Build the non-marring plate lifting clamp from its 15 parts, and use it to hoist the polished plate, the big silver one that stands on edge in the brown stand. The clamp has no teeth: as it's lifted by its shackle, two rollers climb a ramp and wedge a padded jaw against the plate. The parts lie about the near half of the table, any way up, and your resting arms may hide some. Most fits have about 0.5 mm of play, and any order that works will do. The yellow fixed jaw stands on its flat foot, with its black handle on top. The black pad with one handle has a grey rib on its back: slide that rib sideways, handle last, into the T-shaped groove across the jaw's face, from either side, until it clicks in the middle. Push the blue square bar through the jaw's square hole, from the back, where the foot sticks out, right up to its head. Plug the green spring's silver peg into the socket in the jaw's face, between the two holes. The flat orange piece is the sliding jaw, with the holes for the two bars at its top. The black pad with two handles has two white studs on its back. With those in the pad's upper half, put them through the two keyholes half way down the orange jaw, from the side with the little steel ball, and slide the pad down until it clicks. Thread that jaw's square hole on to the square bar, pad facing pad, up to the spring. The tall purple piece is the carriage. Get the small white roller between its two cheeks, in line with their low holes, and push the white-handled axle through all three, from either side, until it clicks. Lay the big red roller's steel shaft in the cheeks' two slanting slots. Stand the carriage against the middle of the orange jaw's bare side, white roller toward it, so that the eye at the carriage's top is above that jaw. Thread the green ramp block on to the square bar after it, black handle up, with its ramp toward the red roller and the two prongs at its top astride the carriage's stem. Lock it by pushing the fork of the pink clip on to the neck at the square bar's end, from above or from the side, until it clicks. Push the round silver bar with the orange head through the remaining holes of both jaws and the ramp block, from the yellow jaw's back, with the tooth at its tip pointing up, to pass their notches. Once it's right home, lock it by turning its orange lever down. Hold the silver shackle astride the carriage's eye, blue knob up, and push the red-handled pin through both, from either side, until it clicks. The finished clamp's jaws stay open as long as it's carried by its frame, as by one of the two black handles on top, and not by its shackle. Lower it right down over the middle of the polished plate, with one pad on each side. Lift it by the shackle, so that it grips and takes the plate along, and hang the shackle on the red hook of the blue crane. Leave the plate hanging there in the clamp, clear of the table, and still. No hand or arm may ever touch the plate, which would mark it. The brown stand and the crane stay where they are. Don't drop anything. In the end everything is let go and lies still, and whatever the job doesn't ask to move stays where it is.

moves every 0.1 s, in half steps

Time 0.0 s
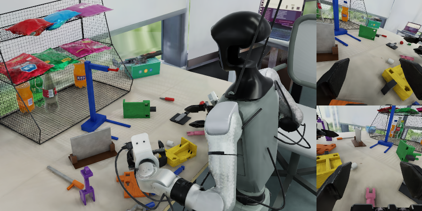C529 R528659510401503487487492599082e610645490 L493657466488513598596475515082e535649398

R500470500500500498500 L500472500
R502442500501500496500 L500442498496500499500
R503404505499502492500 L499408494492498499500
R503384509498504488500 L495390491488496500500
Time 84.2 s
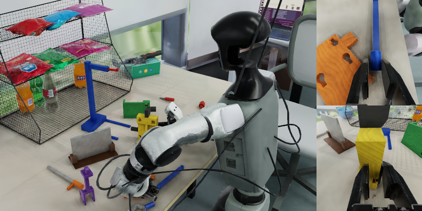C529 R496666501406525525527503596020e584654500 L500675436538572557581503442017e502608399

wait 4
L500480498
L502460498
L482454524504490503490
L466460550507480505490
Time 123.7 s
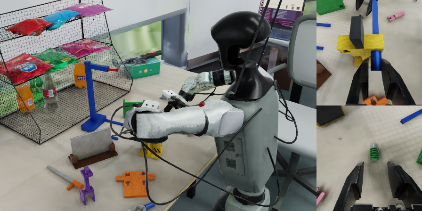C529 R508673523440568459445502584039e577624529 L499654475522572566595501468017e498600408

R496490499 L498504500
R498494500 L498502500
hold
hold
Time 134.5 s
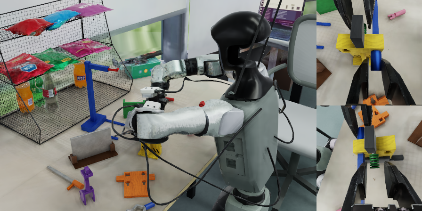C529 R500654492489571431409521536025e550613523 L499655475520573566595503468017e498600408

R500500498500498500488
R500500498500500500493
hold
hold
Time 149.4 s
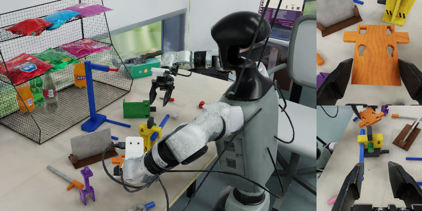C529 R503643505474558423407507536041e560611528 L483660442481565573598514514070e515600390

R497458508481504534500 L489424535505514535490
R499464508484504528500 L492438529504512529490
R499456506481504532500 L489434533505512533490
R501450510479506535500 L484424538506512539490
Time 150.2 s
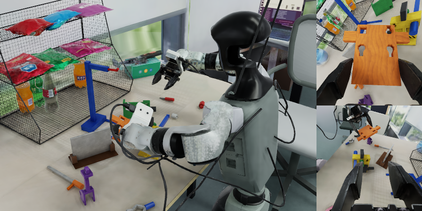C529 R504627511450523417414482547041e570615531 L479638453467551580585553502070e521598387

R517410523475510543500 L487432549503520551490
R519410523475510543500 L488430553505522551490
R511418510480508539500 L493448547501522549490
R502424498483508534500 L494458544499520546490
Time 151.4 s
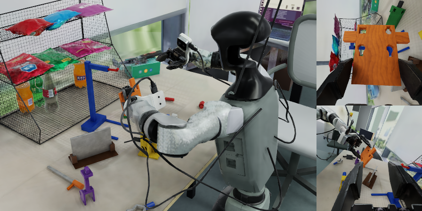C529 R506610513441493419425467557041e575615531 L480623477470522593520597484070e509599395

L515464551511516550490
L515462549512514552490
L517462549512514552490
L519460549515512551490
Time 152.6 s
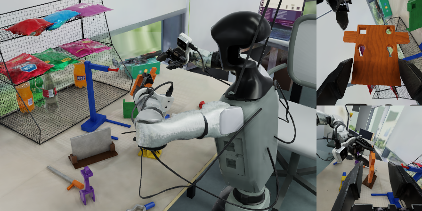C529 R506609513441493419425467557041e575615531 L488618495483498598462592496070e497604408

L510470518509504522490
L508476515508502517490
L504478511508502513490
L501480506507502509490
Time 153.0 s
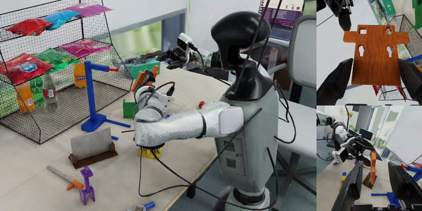C529 R506609513441493419425467557041e575615531 L489617497484495599456590498070e497604410

L501482504505502507490
L504482503505502505490
L506482503505502505490
L506482503505502505490
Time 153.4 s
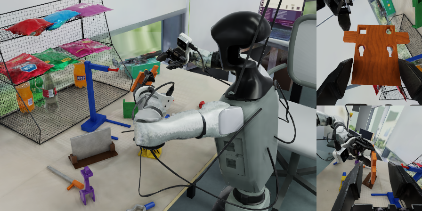C529 R506609513441493419425467557041e575615531 L489617497484495599456590498070e497604410

L504482503505502505490
L502486502
L502492502
hold
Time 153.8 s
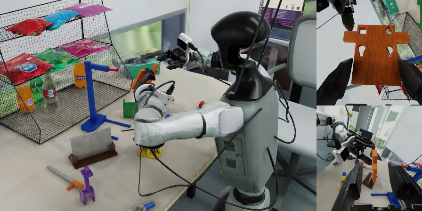C529 R506609513441493419425467557041e575615531 L489615498485492599454589500070e497604410

hold
hold
hold
R486500486500504502482
R477498476497506504482
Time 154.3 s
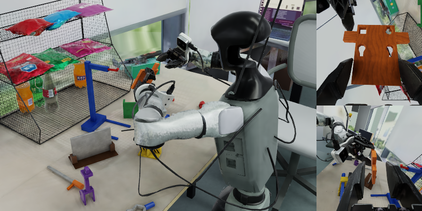C529 R505609513440492420426467559030e575615531 L489615498485492599454589500070e497604410

R474502470497508504490
R481504479
R485504482
R485502482
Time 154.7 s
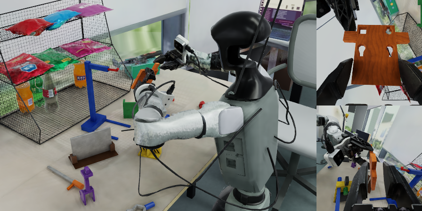C529 R502609509438490422429467562024e574616531 L489615498485492599454589500070e496604410

R487500480
R489500482
R489502482
R487500482
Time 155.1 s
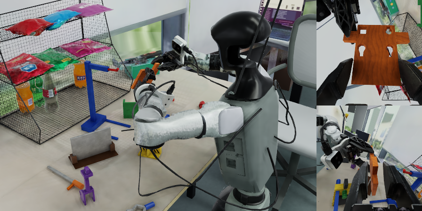C529 R500609507438490422429467562024e573616531 L489615498485492599454589500070e496604410

R487500482
R492500487
R495502491
R497500495502498500476
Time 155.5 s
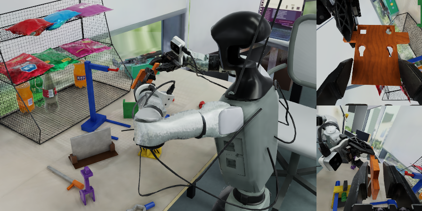C529 R499609505438490422428467562018e572616531 L489615498485492599454589500070e496604410

R496500497502498500476
R499500496502498500489
R496500499500502500492
R496500499500502500492
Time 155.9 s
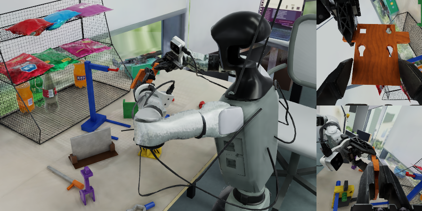C529 R499609505439490422428467561008e572616531 L489615498485492599454589500070e496604410

R498500500500502500492
hold
hold
hold
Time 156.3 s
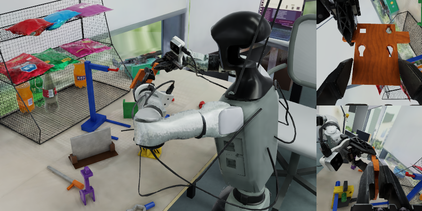C529 R499609505438490422428467561008e572616531 L489615498484492598454589500070e496604410

hold
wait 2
L502502500500500500514
L502502500500500500513
L502500500500500500511
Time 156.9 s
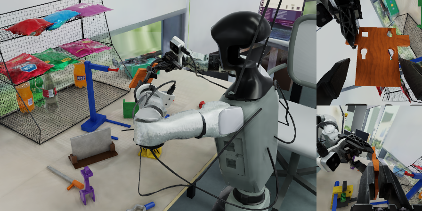C529 R498609505437490423429467562008e572616531 L490615498486492599454589501081e496604410

L492500499
L492500499
L492500497
L496500497
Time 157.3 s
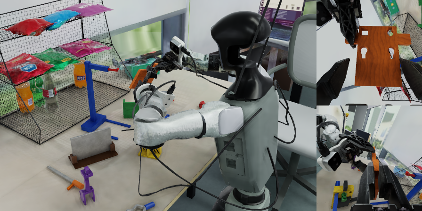C529 R499609505438490422428467561008e572616531 L490615498486492599454589500081e497604409

L502502472
L506504444
L518502444505496491500
L532502462511494479500
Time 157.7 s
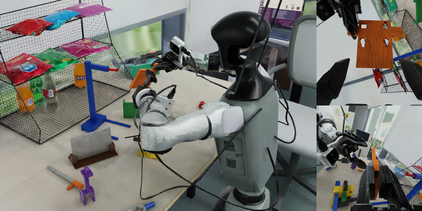C529 R499609505438490422428467561008e572616531 L490615490482491598456590500081e500603404

L527504484519486470481
L513508492521480467481
L504514499524478463489
L499514496522476463500
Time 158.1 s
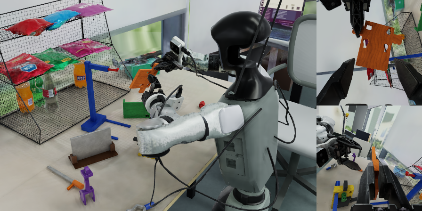C529 R499609505438490422428467561008e572616531 L493618489469484594475597508063e498609406

L489512492522478463500
L485504490523480465500
L484490487527484468500e519580495
L482488483527488466500e522562489
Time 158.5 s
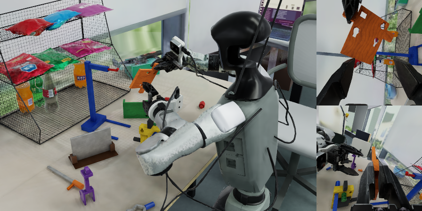C529 R499609505438490422428467561008e572616531 L490622487452484586499598517063e499623407

R500504498518498505493 L467482475527488468500
R501508494533498511493 L460490472524492463500
R501512490546498515493 L451498464520496461500
R504516488548498515493 L442498457518498458500
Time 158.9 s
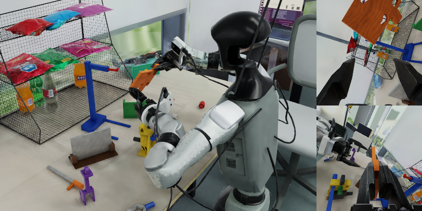C529 R499610504439500421430452553008e571615531 L481624481442488580520594528063e504625400

R503512492533498509493 L464490472514500474500
R503512492529498508493 L466482473516502476500
R503512490531498509493 L461494464512502472500
R503510490531498509493 L458500459508502471500
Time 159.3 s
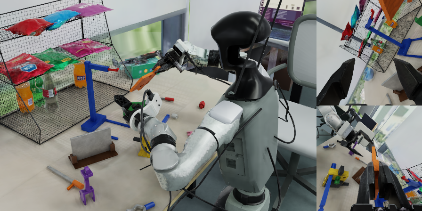C529 R500612504440511421433439543008e572613531 L473625473438495578536587534063e509620393

R502512488533498509493 L460492460510502471500
R502512488535498511493 L456496453508502471500e526478476
R503512490533498511493 L458500453508500471500e523486479
R503512490533496511493 L461496452508500473500
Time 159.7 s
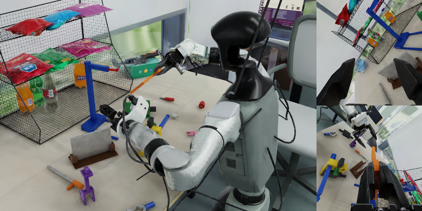C529 R500613502439522424436429529008e572611531 L465628464437505577551578537063e513616389

R503512490533496511493 L461498448506500471500
R503512490531498511493 L465500450506498473500
R505512491533498509493 L467500447506496473500
R505512491535496511493 L473510439505494468500
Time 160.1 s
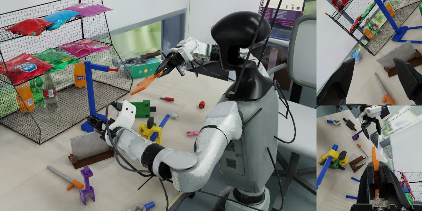C529 R501615501439533428441421514008e573609531 L459631454437517576564567539063e517615386

R503512492531496511493 L476510446504492472500
R503514494533496511493 L480508444506490473500
R503512494535496511493 L485518439504488470500
R503510494531496511493 L488518444504488474500
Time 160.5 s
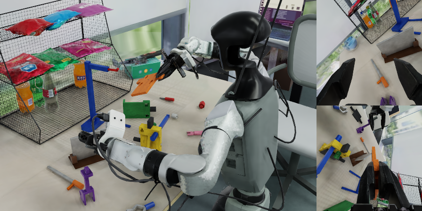C529 R502617501439542433446416497008e574607531 L456636443435528571572554544063e520615384

R505510495531496511493 L494518445504488474500
R505510495534496513493 L499524439502484470500
R503508494531496511493 L499522449502486474500
R503508494533494511493 L505520450504484476500
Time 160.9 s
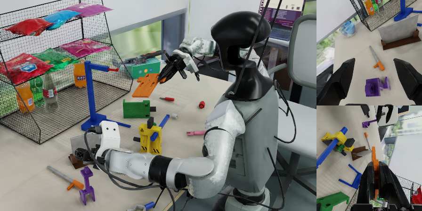C529 R503619500438550440451415480008e575606531 L456641433434538565575542551063e524616382

R505510497534494513493 L511526443504480472500
R502508500528496512493 L512526449504482476500
R504508499530492513493 L515520456505482479500
R504508499534492513493 L522526449506478477500
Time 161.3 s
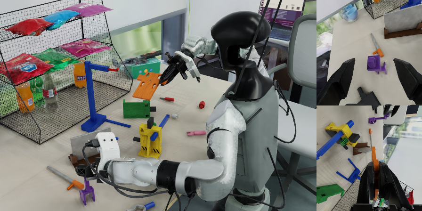C529 R505620500437556447458417463008e576605531 L458646423433547557573530561063e529616381

R504506499529492510493 L521524457503480478500
R502508500531492511493e500504500 L524522459503480480500
R502508500532490513493e498506500 L529526452506476477500
R502508500529492510493 L527522457505478481500
